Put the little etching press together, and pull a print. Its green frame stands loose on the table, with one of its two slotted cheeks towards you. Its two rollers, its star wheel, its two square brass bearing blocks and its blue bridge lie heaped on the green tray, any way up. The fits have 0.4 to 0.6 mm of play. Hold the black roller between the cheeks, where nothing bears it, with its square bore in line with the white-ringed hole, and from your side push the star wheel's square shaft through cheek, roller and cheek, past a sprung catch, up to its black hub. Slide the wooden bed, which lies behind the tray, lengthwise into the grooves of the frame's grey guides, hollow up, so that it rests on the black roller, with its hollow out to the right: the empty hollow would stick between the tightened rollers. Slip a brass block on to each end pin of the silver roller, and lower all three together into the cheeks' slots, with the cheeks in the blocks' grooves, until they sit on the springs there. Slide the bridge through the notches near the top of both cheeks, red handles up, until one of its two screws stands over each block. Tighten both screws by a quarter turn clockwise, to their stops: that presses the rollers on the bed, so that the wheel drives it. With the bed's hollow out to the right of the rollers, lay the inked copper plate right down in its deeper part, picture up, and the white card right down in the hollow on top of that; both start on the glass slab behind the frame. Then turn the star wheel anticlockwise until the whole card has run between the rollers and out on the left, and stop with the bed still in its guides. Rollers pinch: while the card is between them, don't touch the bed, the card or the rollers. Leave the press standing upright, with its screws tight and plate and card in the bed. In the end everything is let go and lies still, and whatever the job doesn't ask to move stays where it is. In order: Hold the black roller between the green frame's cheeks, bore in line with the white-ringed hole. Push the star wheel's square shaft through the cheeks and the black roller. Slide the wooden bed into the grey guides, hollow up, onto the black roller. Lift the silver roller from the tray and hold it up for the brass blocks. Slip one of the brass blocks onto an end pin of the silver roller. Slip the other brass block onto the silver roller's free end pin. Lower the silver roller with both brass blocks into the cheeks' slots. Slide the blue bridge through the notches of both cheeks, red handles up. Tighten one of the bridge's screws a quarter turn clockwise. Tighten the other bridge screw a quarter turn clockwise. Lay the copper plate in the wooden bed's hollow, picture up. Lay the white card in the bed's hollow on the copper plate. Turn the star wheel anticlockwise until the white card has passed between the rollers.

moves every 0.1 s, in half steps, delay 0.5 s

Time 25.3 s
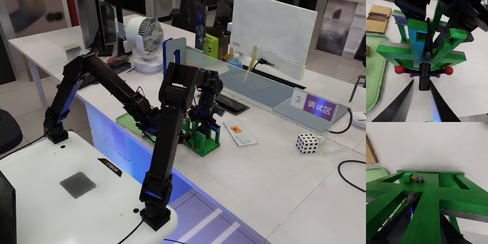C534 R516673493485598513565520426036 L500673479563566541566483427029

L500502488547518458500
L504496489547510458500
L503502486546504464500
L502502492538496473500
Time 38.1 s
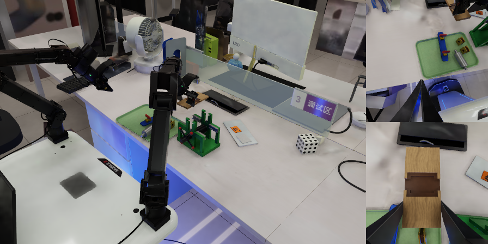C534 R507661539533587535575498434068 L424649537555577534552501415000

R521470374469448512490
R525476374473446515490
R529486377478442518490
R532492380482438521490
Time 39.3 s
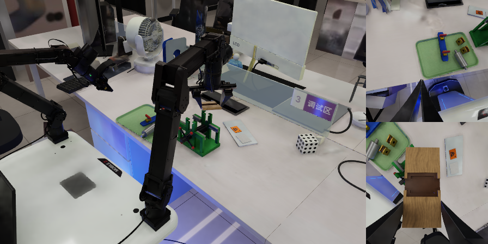C534 R529637474496599515599502516068 L424649537555577534552501415000

R554590474538456512490
R540596485535466509490
R510580510525480507490
R489564526517490505490
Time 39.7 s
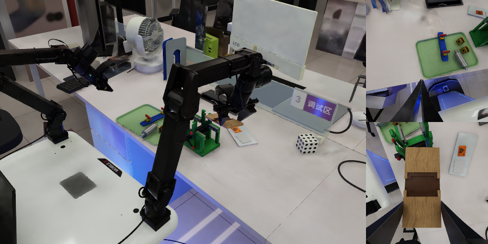C534 R544645458478595524587508549068 L424649537555577534552501415000

R475532536511496506490
R473512533509498508490
R479498522507500507490
R483496513506502509490
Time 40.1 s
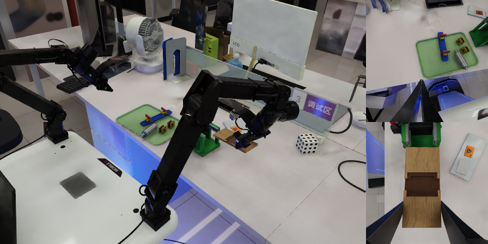C534 R554662452469589533575501566068 L424649537555577534552501415000

R486496507506502509490
R487498505506502509490
R487498505506502509490
R489496506504502509490
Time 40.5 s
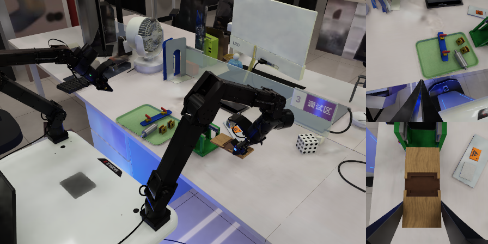C534 R551667457469589534572499569068 L424649537555577534552501415000

R489498504503502507490
R493500503
R496500501
hold
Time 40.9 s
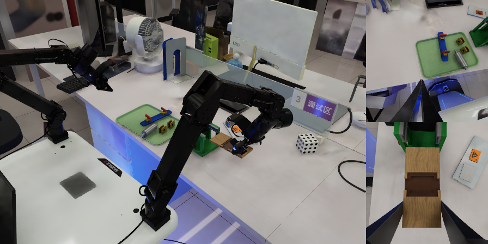C534 R551667457469588535573498569068 L424649537555577534552501415000

hold
hold
hold
R496500499
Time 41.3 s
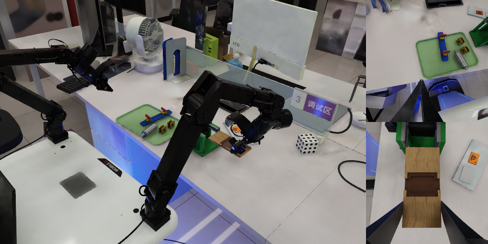C534 R550666458467587537573499568068 L424649537555577534552501415000

R494500499500502502490
R492498500
R489496502502502500490
R491498506
R494498511
R495498513
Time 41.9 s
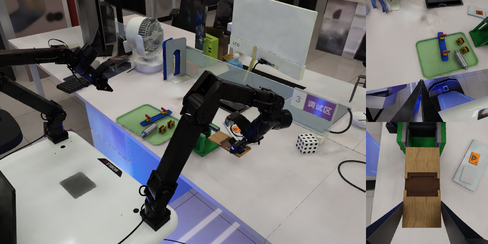C534 R549667458466587537574501568068 L424649537555577534552501415000

R493498513
R492498511
R491498513
R494498509
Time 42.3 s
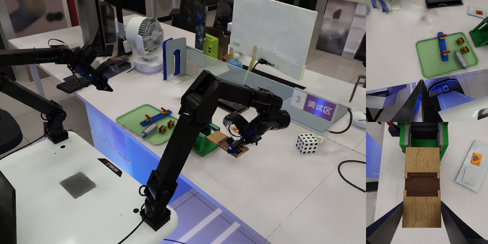C534 R547667458465586537574501567068 L424649537555577534552501415000

R497498505
R498496502
R498496502
hold
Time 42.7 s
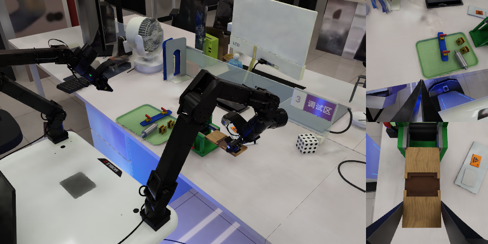C534 R546667460466586537574500567068 L424649537555577534552501415000

hold
hold
R489500512
R479502522
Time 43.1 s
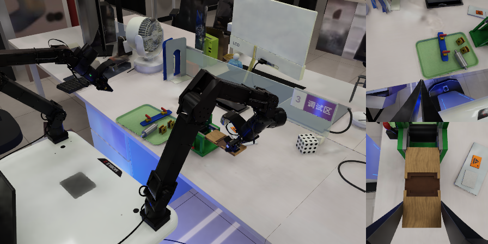C534 R546667460466586537574500567068 L424649537555577534552501415000

R469502535
R466502540
R463500544
R461502543
R469502533
R476502526
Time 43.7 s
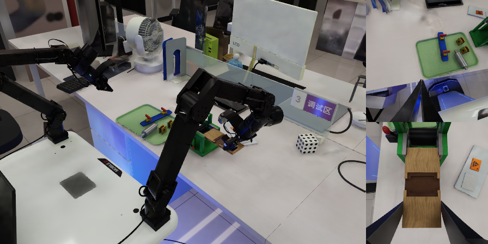C534 R542667464466586538574500567068 L424649537555577534552501415000

R487502512
R495502505
hold
hold
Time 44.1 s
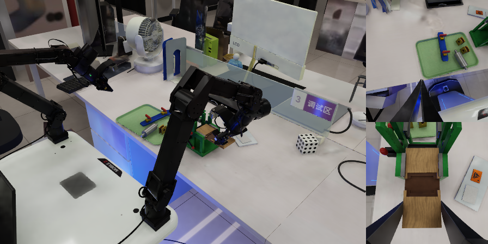C534 R536667472467586538574500567068 L424649537555577534552501415000

R500502498500500500514 L509506494493498503540
R500502498500500500512 L519510487489498504540
R500502498500500500510 L543524470475492511537
R506504499 L561534459464486517516
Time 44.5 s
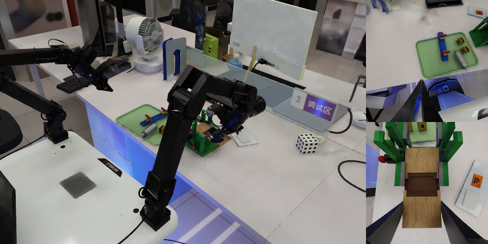C534 R534667473466586538574500567068 L424649537555577534552501415000

R507496497 L580546447458478524505
R509488496 L587550442457472530500
R512472490 L592552439462470535500
R513458484 L590552438466468540500
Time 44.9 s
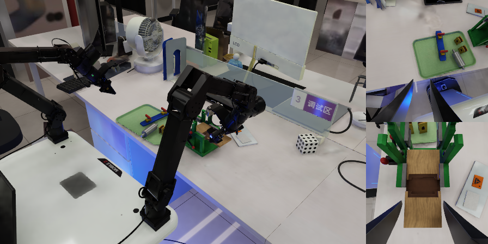C534 R533666473465586538574500567078 L429651535552581528553496415042

R511468488 L581548441475468542500
R504484493 L573546443483470544500
R503498496 L552540455491474537500
R503500496 L535538466496480532500
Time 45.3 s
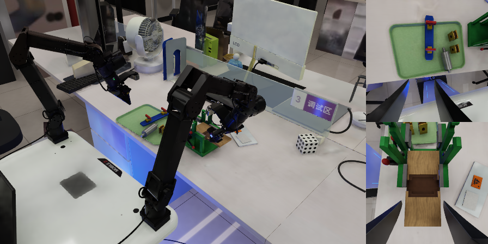C534 R534664473465586538574500567078 L447660524533594510564486425047

R504500499 L511532484498488520500
R504500499 L497530493500494510500
R504502499 L490514500501496506500
R505502497 L492508500
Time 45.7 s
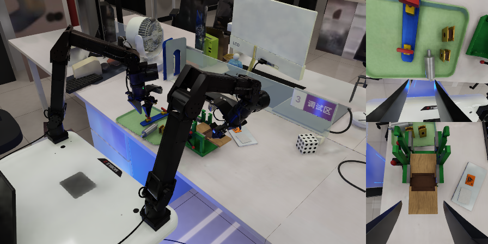C534 R535660472466586538575500567078 L464669513508600501578495438047

R502502498 L492504500
L492502500
L492502500
L492500500
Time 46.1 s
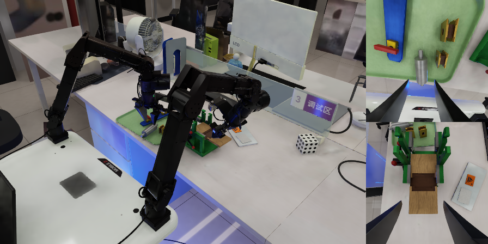C534 R535659472466586538574500567078 L467674511501600500581500442047

L492500500
L494500501
hold
hold
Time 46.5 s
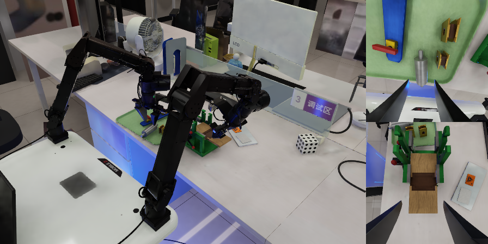C534 R535660471466586538574500567078 L466674511500600500582500442047

hold
hold
L500514500
L500528502
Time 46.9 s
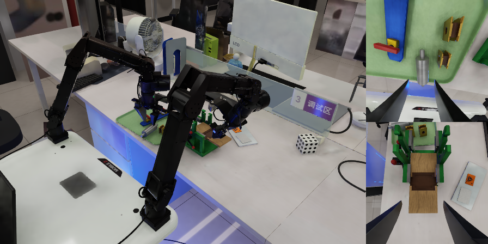C534 R536660471466586538574500567078 L466674511499600501582501442047

L502544500
L504552503
L505544503
L507530504
L505518503
L504512503
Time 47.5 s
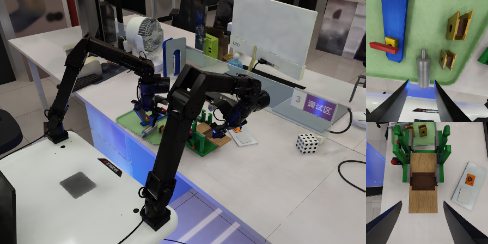C534 R536660471466586538574500567078 L465678511498600501582502442047

L504506503
L504504503
L502504502
L502502502
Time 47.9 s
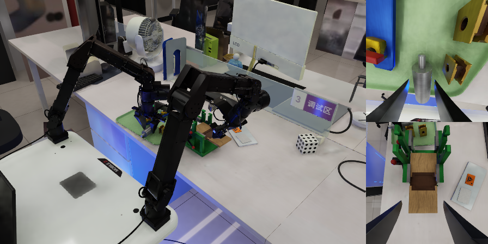C534 R536660471466586538574500567078 L465685511498600501582502442047

L502502502500500500460
L502502502500500500460
L502502502500500500467
L502500502500500500471
L502500500500500500471
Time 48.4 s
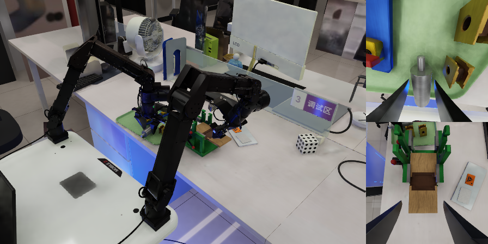C534 R536660471466586538574500567078 L465685511499600501582502442047

L502500500500500500471
hold
hold
L500486500
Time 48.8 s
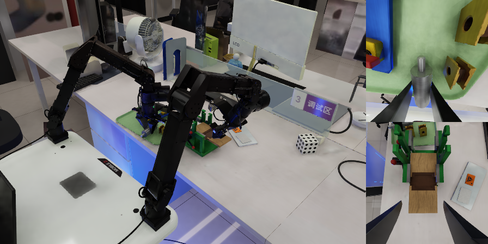C534 R536660471466586538574500567078 L465686511498600501582502443030

L500472500
L498450500
L496430499
L496436497
L495452497
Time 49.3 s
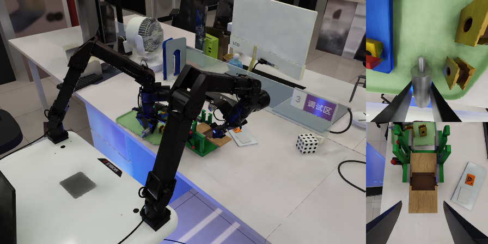C534 R536660471466586538574500567078 L465686511498600501582502443030

L493476496
L495484497
L499488496
L499488496
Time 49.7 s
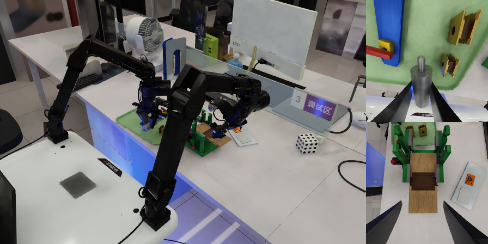C534 R536660471466586538574500567078 L466676511499600501582501443030

L499488496
L499488496
L500490498
L500496498
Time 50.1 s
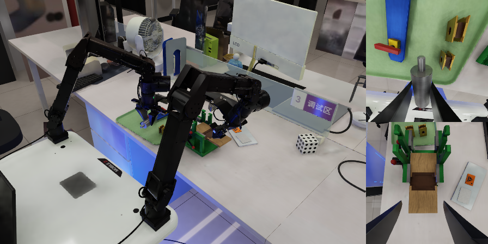C534 R536660471466586538574500567078 L465675511497600501582503443030

hold
hold
hold
hold
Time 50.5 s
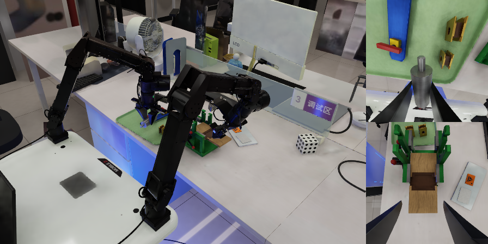C534 R536660471466586538574500567078 L465674511498600501582502443030

hold
R493490505498500500463 L486496499
R486480509498498500463 L474490497
R456460528498496502477 L442476493498502500490
R433444542498494502495 L416466489498504500490
R406440561500490500500 L390454488500506500490
R392448570500490500500 L378448490500508500490
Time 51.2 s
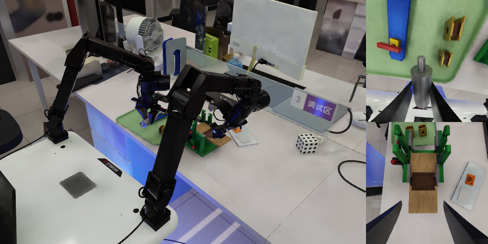C534 R536659472467586538574499567065 L464673511498600501582502442030

R383480575498490502500 L369446492500510502490
R385504577500492500500 L368448496499510504490
R395538577502492500500 L367448502499510504490
R401560578502492500500 L366446506499512504490
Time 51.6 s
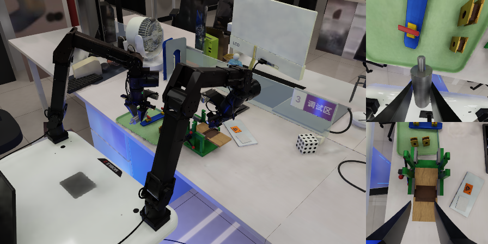C534 R525651480465587535570499571042 L450667510499600501581501442030

R417578569502494500500 L399454535497520505490
R426582563502496498500 L430464564497526505490
R447574549504498499500 L515498578499526504490
R457564540 L580522577498526500490
